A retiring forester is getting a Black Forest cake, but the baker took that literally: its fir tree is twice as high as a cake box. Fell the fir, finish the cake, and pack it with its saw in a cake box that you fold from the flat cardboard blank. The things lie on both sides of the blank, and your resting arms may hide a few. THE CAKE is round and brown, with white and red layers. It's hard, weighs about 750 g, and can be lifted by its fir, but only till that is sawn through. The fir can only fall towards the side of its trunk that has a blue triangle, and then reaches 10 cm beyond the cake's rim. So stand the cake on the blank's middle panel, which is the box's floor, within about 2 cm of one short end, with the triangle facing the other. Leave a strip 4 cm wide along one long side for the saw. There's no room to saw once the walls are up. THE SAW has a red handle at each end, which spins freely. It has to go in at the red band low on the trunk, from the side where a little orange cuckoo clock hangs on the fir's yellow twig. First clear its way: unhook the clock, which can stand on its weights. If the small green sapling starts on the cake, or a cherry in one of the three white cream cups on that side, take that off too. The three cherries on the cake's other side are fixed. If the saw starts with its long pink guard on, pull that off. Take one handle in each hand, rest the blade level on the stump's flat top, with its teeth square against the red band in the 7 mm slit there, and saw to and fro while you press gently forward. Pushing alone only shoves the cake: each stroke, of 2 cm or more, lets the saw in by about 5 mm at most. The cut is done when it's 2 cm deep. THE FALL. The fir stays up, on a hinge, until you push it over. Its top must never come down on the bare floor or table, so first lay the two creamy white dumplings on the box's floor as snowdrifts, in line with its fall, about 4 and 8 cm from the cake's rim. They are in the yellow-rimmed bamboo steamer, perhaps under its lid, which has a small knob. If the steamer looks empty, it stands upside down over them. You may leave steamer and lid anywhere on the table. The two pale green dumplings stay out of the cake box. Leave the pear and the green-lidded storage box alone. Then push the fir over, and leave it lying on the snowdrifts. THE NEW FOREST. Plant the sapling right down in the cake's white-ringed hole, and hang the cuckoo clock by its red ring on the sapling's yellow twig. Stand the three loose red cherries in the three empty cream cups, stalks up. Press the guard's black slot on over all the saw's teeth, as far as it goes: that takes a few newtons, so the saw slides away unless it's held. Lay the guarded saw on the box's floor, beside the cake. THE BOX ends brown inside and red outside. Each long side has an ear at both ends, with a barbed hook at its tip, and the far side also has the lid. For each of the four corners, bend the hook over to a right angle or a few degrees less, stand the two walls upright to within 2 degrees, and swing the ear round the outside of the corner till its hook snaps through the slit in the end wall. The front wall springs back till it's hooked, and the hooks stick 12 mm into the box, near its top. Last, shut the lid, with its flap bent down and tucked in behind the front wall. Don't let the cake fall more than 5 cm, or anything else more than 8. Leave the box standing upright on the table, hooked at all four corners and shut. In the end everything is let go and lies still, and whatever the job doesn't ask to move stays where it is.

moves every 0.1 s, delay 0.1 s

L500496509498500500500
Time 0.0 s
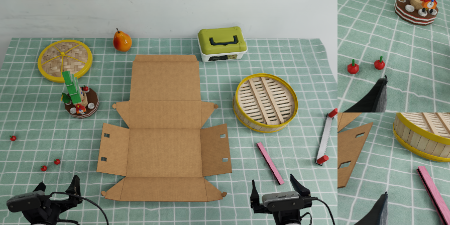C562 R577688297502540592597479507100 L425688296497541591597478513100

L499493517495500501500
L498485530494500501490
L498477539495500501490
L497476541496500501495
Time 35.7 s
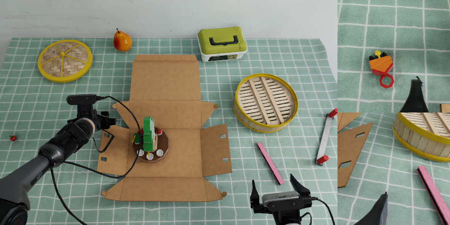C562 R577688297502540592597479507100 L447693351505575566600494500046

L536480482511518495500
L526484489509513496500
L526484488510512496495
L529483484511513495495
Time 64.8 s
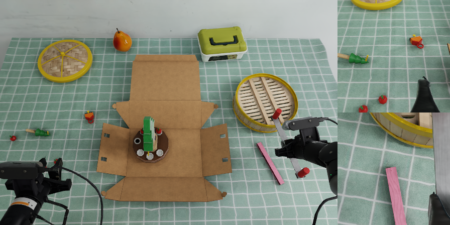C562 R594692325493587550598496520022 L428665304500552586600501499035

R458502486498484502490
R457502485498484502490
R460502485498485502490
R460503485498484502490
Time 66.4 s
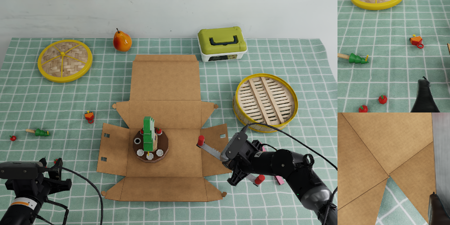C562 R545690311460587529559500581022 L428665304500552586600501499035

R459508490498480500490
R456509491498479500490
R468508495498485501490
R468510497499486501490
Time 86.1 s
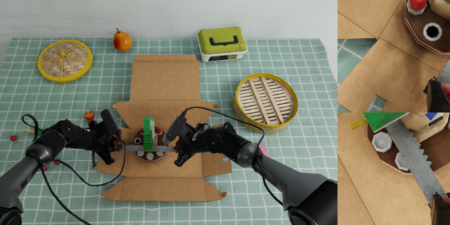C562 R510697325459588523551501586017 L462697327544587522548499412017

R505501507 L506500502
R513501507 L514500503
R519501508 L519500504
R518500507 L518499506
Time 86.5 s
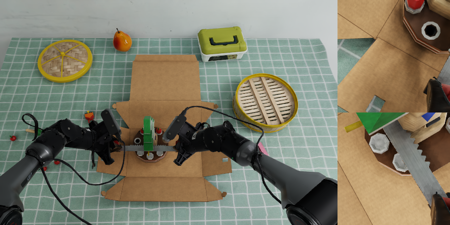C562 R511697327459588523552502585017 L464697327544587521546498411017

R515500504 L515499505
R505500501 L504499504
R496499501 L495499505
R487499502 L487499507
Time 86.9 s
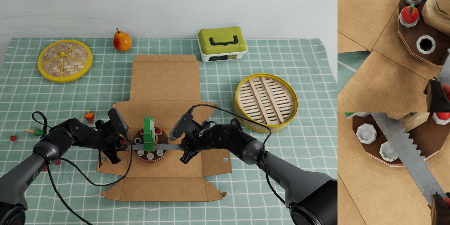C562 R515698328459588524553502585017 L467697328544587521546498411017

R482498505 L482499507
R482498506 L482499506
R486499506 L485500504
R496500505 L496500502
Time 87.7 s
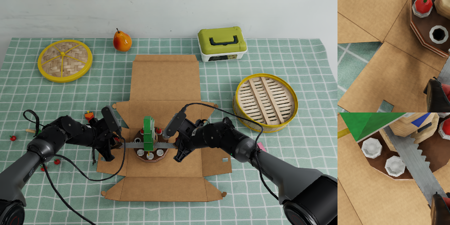C562 R511697329459588524552501585017 L464697330544587522546498411017

R515500501 L515499503
R504500499 L504499503
R495500498 L495500503
R490500498 L490500502
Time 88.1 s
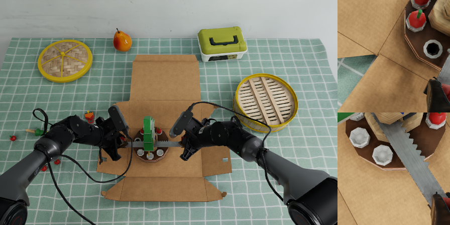C562 R515697330459588524552501585017 L467697330544587522546499411017

R489499500 L488500502
R489499502 L489500501
R490500503 L490500500
R492500503 L492500500
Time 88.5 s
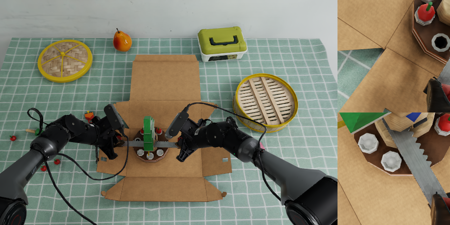C562 R512697329459588524551501586017 L464697331544587522548499412017

R492500503 L492500500
R492500503 L491500499
R493500503 L492500499
R495500503 L495500499
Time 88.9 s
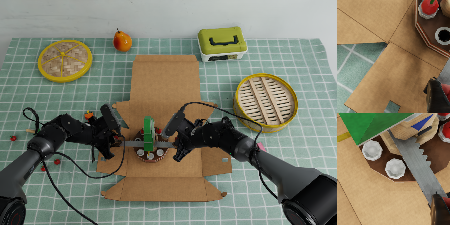C562 R509697329459588524551501586017 L462697331544587522547499412017

R497500503 L497500499
R498500503 L498500499
R499500503
R499500503
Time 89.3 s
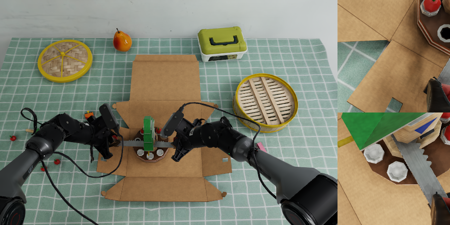C562 R509697329459588524551501586017 L461697332544587522547499412017

R499500503
R499500503
R499500502
hold
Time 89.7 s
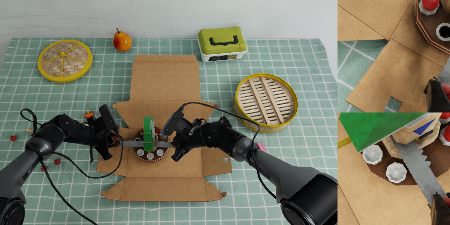C562 R508697330459588524552501585017 L461697331544587522547499412017

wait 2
R503500494 L504500492
R506500486 L508500485
R511501476 L512500476
R515501469 L515500471
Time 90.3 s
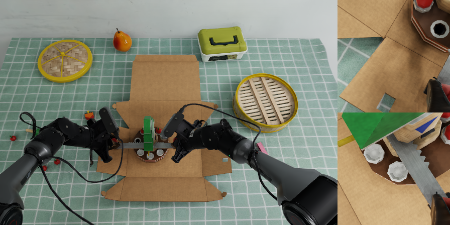C562 R509697328459587525553500585017 L462697328544587523547500412017

R521502469 L520501472
R526503471 L523502474
R528503472 L527502475
R529503474 L528502476
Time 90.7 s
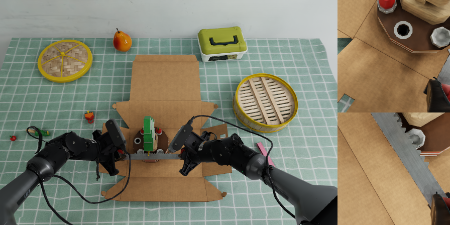C562 R515697318459587525553500585017 L468697319544587523547500412017

R521502481 L521501484
R517503485 L517502487
R516505486 L515504488
R514510488 L514509490500500499490
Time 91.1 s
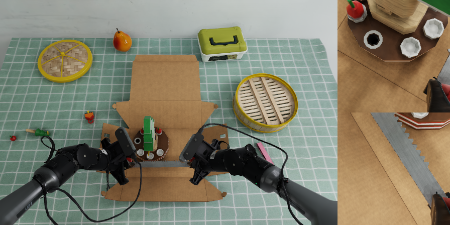C562 R522698313459587525553500585017 L474698313543587523547500412017

R511512490 L511512493
R509512492 L508512495
R507509494 L506509498
R506509495 L505508499
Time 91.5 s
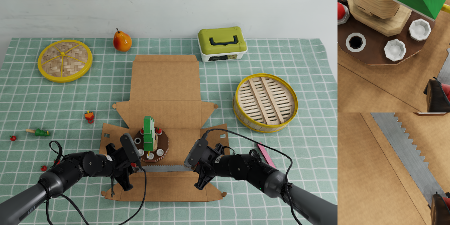C562 R524701311458587526551499586017 L477700310544587523546501411017

R506509495 L505509500
R506511495 L505510499
R505512495 L505511498
R505512496497501500490 L505512498
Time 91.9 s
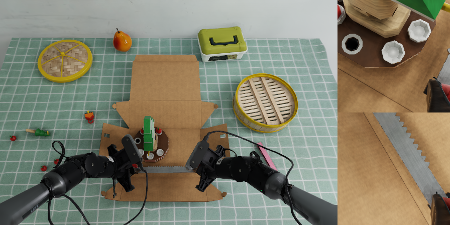C562 R525703310458587526551499586017 L478702310544587524546501411017

R504509496497501500490 L504509498
R504507496 L503506499
R503505496 L503504499
R503504495 L503503499
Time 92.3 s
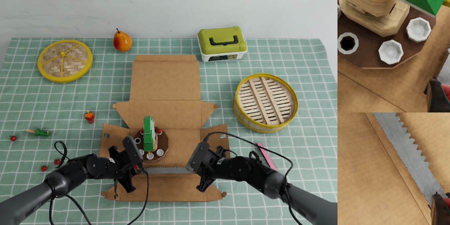C562 R526704310458587526551499586017 L478704310544587524546501411017

R503504495497502500490 L502503499
R503504495497501500490 L502503499
R502504496 L502503499
R501503496 L501502500
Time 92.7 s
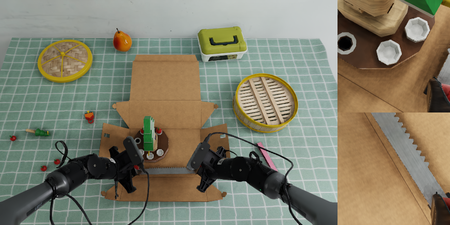C562 R526705310458587526551500586017 L479705310544587523546500411017

R501502497
R500501498
R500501498
R500501498
hold
R500503499 L500503501
R500506498 L500506501
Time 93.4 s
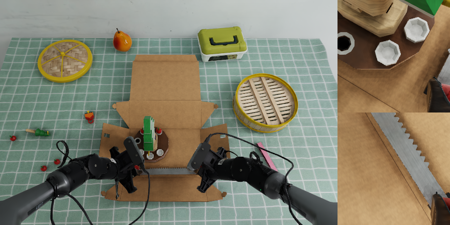C562 R526705310458587525552500586017 L479705310544587523547499412017

R500507499 L499507501
R500508499 L499507502
R500508501 L499507502
R499506502 L500505502
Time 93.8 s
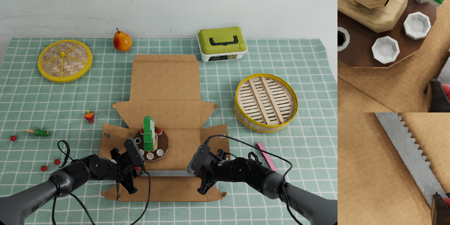C562 R526708308458588523551501586017 L479708309544587522548498412017

R499503502 L500502502
R499502500 L500502501
R499502499 L499502501
R499502499 L499502502
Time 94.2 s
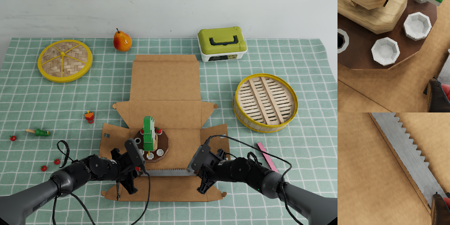C562 R527708309458587525552501586017 L479708309545587523547499412017

R499502499 L499502502
R499501499
hold
hold
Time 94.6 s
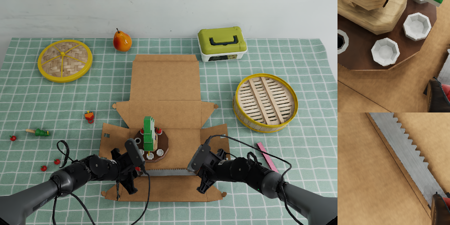C562 R527709310458587525553501585017 L479708309545587523546499411017

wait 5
R500501499500500499520 L499501501500499501519
R500501499500500499520 L499501501500500501519
R500500500500500500515 L499501501500500500514
R500498501
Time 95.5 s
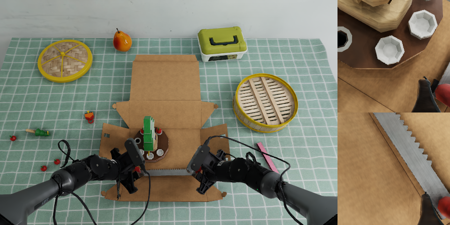C562 R526709309459588524553501585035 L479709310544587523548500412034

R500498501 L501498498
R500498501 L501498498
R500498501 L501498498
R502493499 L498493497
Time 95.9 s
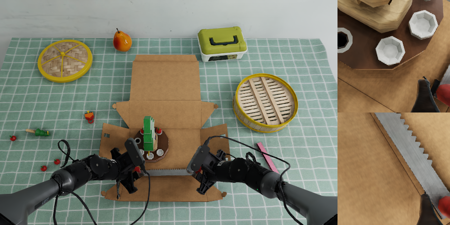C562 R526709309459588524552501585036 L479709310544587524547500412035

R505488498 L495488496
R510480495 L491480494
R514474494 L487475492
R513476494 L488476492
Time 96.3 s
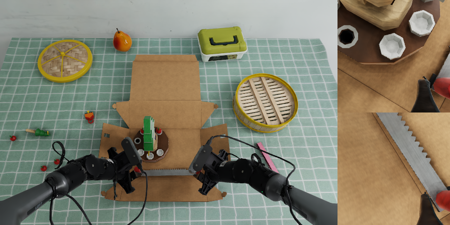C562 R528705308458587524552501585036 L477705309544586524547500412035

R510480496 L491480494
R506486500 L495487497
R503491503 L498492499
R501494504 L500495501
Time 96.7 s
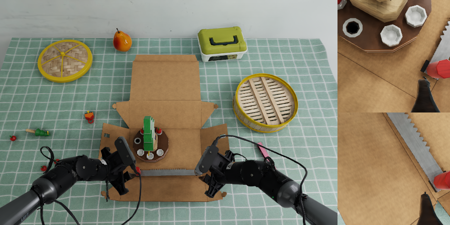C562 R531701305458588523551502586036 L474700307544587523547499412035

R500495505 L500496501
R500494505 L500496502
R500494505 L500496502
R500496503 L501497501
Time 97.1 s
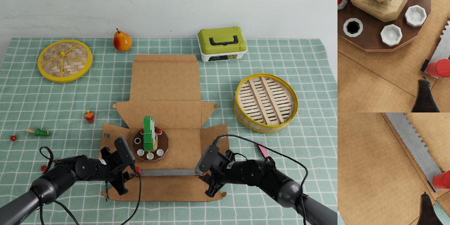C562 R531700305458588523552502586036 L474699307544587523547499412035

R500498502
hold
hold
hold
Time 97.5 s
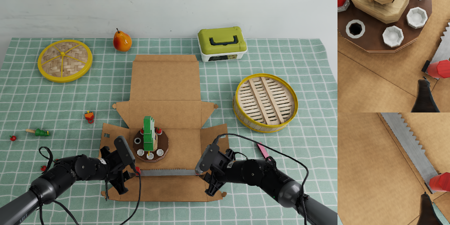C562 R531699306458587524552501586036 L474699308544587523547500412035

hold
R510499501499503498500 L492494500502494499500
R519498501497505497500 L484488500504489498500
R528497501494508496500 L475483498506484497500
R532497501493509495500 L468482497506480497500
R538496500491511494500 L466481498507479496500
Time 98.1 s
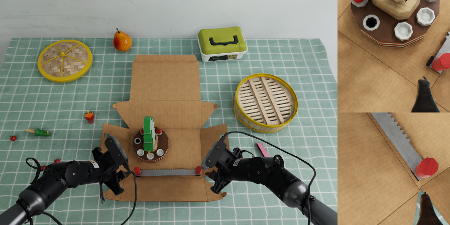C562 R537698307462589524558502582036 L469693307544584533557503418035

R542496500490512493500 L466481499508478495500
R530498499493509494500 L476488499506485497500
R531498498493509494500 L478490499505486497500
R536498498492511494500 L476489499506485497500
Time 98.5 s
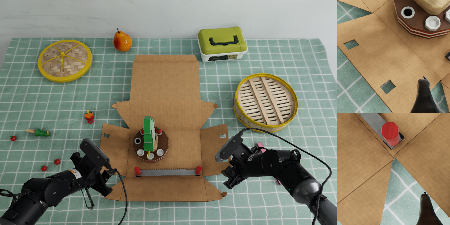C562 R549697307471594520568505573036 L460687307539578548573506432035

R536497499493511494500 L477489499505486497500
R538497497492511493500 L477489498505485497500
R540497497492511493500 L476488497505485497500
R538498497492511494500 L477490497505486497500
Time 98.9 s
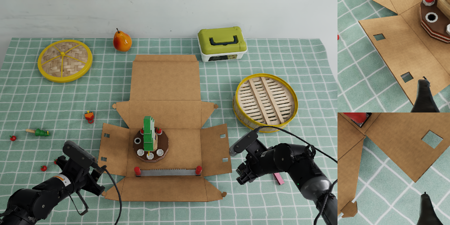C562 R562695307480597516577505563036 L452681307533573560583508445035

R539499496492511494500 L476490497505485497500
R540500496491512493500 L476490497505485496500
R538501496491511494500 L477491497505486496500
R539501496491512494500 L477490496505485496500
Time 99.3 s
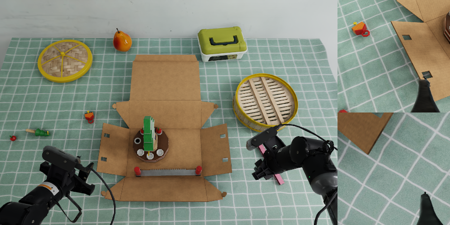C562 R575694307489599512586503552036 L444676306525566571592508461035

R539501496491512494500 L478489496505485496500
R536501497491511494500 L478490497505486496500
R528502497492508496500 L478491497505486497500
R520503497494506497500 L480491498505487498500
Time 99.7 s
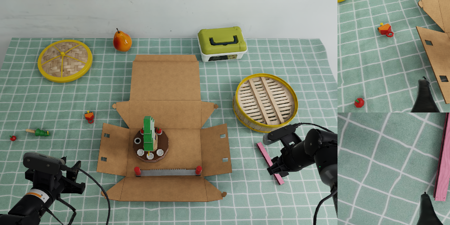C562 R588693307497600505592500540036 L437671305515560579597505477035

R514503497495504498500 L483492498504489497500
R510503497496503499500 L485493498503490498500
R506503498496502500500 L490496499502493499500
R503504498497501500500 L492496500502495499500
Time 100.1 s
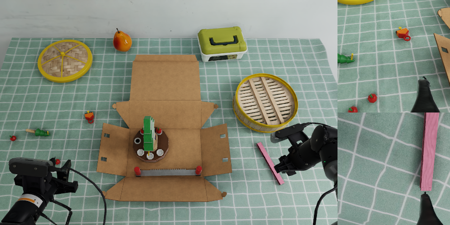C562 R593692306500600502594499535036 L432668304507556582599503489035

R501504498 L492495500503495499500
R500504498 L492494500503495499500
R499504498 L492494500503495499500
R499504498 L492494500503495499500
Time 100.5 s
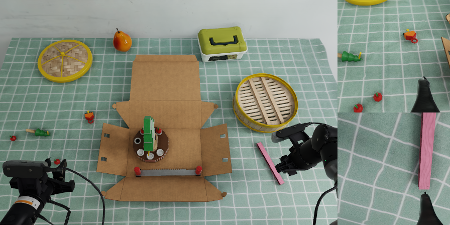C562 R593692306501600501594499534036 L429667304503554584600502495035

R499503498 L493494501503495499500
R499502498 L495495501502497499500
R499502499 L497497501
L499497501
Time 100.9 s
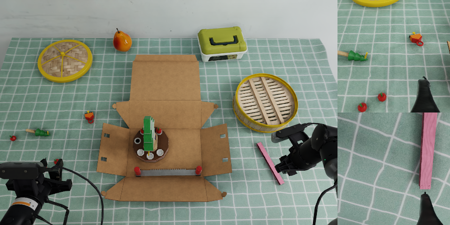C562 R593693306500600500594500534036 L428666304500553585600501499035

L499498501
L500498502
L500498502
L500498501
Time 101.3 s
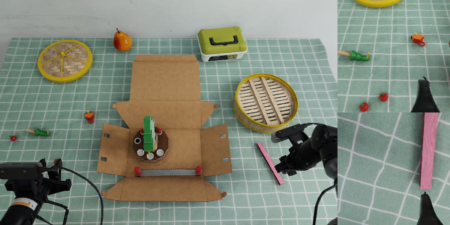C562 R593693306500600500594500534036 L427666304500553585600501500035

hold
hold
hold
hold
